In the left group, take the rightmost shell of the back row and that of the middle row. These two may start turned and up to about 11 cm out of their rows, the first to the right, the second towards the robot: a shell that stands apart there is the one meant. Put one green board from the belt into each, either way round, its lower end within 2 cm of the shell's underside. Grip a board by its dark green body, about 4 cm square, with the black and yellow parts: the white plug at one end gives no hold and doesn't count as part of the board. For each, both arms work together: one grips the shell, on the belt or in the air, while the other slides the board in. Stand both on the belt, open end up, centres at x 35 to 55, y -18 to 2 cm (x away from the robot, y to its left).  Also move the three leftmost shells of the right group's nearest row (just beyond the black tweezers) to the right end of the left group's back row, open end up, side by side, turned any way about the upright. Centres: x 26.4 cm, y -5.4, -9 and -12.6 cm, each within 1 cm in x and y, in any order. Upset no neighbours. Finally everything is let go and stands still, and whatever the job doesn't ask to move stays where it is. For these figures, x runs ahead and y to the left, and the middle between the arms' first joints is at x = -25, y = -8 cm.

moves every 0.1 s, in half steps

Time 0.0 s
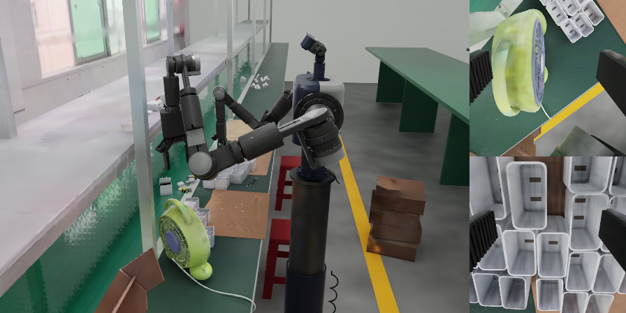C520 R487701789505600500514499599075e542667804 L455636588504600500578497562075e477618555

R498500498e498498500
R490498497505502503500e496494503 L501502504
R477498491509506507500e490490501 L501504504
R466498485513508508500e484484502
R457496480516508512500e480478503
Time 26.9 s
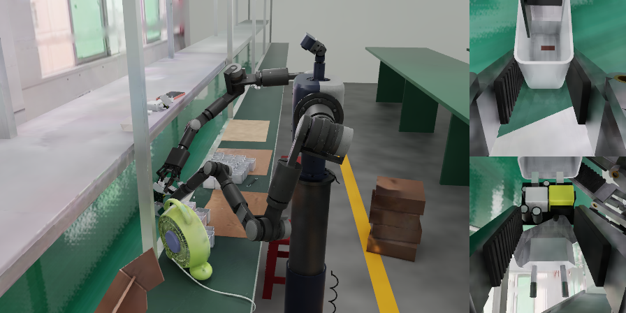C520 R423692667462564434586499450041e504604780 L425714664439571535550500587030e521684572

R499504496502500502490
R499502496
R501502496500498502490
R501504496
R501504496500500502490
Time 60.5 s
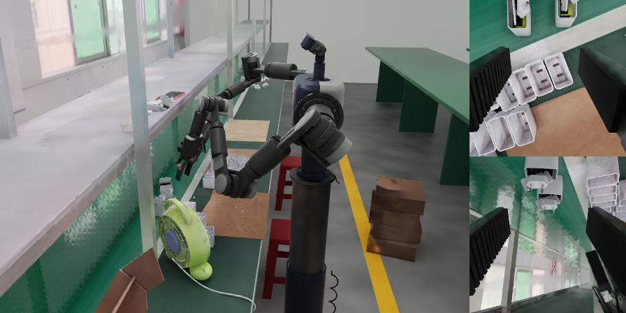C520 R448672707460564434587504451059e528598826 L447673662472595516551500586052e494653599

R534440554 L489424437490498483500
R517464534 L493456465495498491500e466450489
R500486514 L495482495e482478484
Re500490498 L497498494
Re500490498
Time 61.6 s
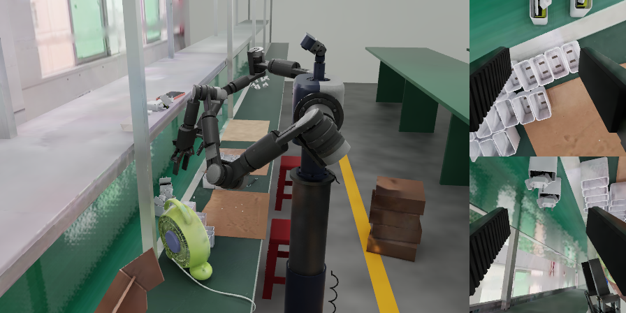C520 R452667713460565435588506453059e533592832 L446666656477597512550501587052e488645598

R523528509517482504500e498502498
R532536514521476505500e498504498
R539538517523470507500e498504498
R546544522525466507500e498504498
R550548527527462508500e498506498
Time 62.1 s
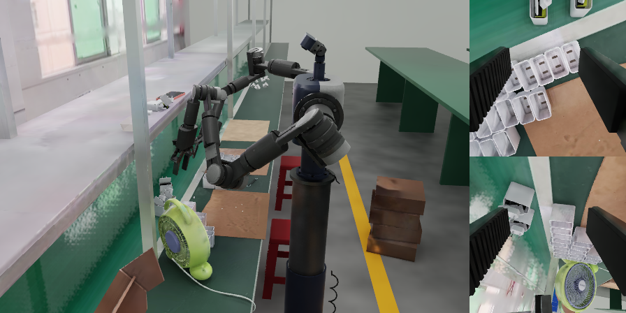C520 R463678719473577442596521483059e533593831 L446666656477597512550501587052e488645598

R555550533529458508500e498506498
R560548536529454506500e495506497
R562546540527450504500e495506497
R563542546527446502500e495508497
R564540552527446502500e495508497
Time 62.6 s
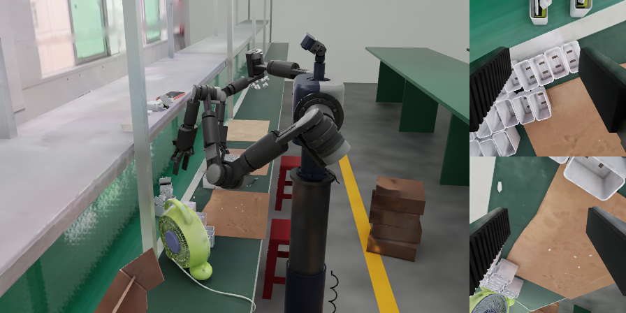C520 R480691730494590457590523536059e532595830 L446666656477597512550501587052e488645598

R564534552522446501500e495506497
R564530555520444499500e497506496
R563524558520446497500e495508497
R559520556518448495500e495508495
R554514553513450494500e495508495
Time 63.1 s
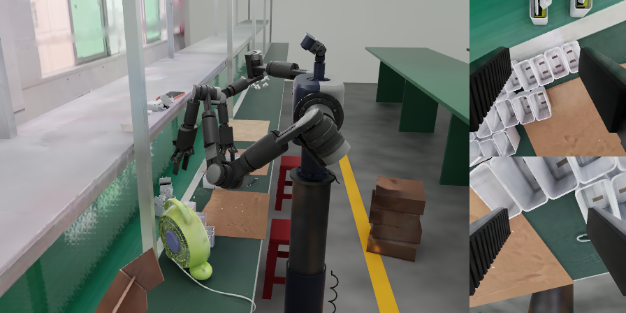C520 R497698745513596476560512580059e531596830 L446666656477597512550501587052e488645598

R550510552511452492500e495506497
R545504546509458491500e495506495
R538502543509464491500e495506497
R531500536507468493500e497504496
R526500529503474493500e498504498
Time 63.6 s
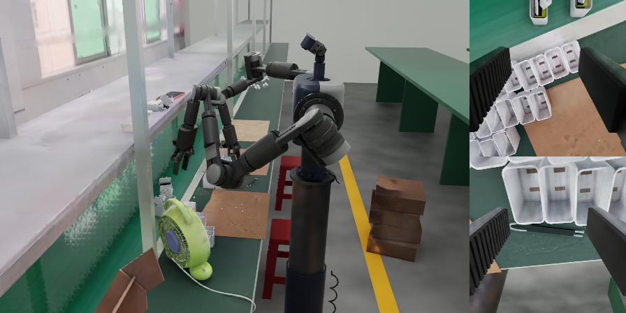C520 R507699757526596491527502596059e530597829 L446666656477597512550501587052e488645598

R519498522503482495500e500502500
R510498513502492498500e500502500
Re500500500
hold
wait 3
R498510498500500500493
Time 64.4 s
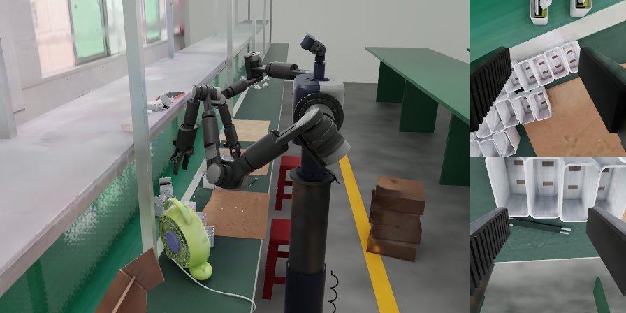C520 R509699759528596493522500598059e530598829 L446666656477597512550501587052e488645598

R495520497500500500493
R497524496500498500494
R498524498
R498524500
R500524500
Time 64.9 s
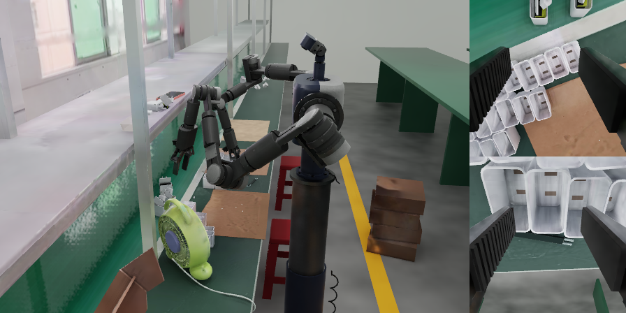C520 R508704759528596493521501598052e529601828 L446666656477597512550501587052e488645598

R502524500
R502524498
R502526500
R502526500
R502514500500500498474
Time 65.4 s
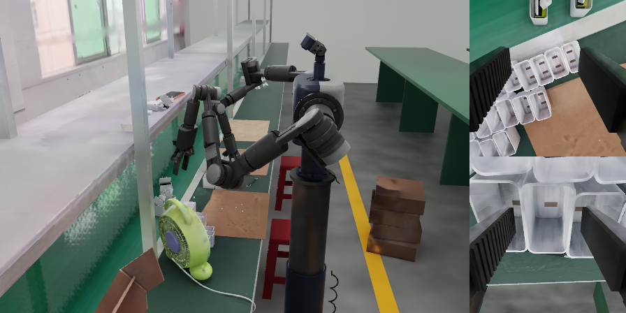C520 R508710759528596493521501598048e528604827 L446666656477597512550501587052e488645598

R500504500500500498474
R500500500500500500483
R500500500500500500493
R500500500500500500493
R500500498500500500493
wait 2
R502486498
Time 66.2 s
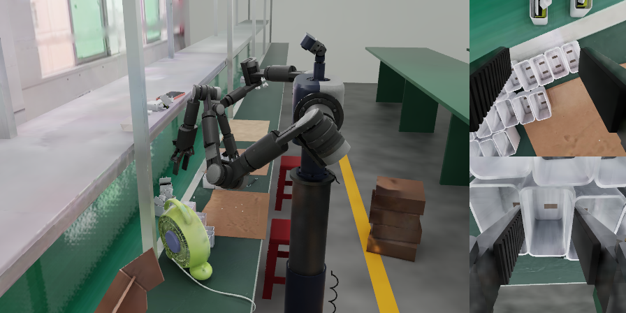C520 R508710759529596494521500598034e528604827 L446666656477597512550501587052e488645598

R503472495
R498448486
R493428477
R485426464
R479430452
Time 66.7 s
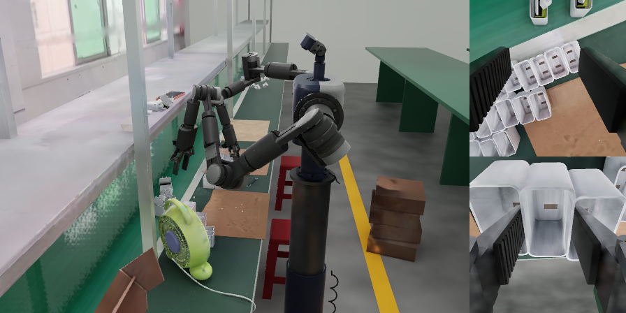C520 R507696753529595494521500598034e526598824 L446666656477597512550501587052e488645598

R478434445
R479438440
R487464464486454504490
R494488489473408508490
R500500498471398506490
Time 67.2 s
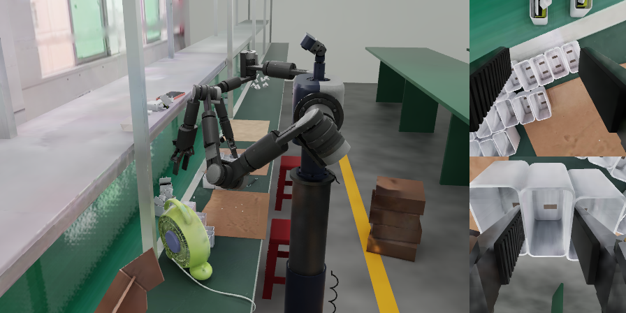C520 R504686744528596494475513596034e521595818 L446666656477597512550501587052e488645598

R502500498471400506490
R500500498469400506490
R500500500469400506490
R502500500469400506490
R502500500471398506490
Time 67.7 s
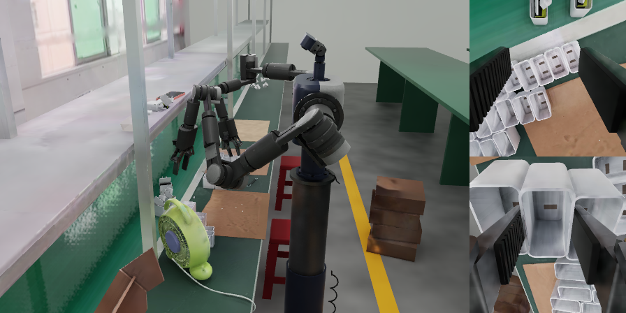C520 R504686744528596494407529525034e521599818 L446666656477597512550501587052e488645598

R500502500471398506490
R500500498469400506490
R500500498482446503490
R500500500498492500490
hold
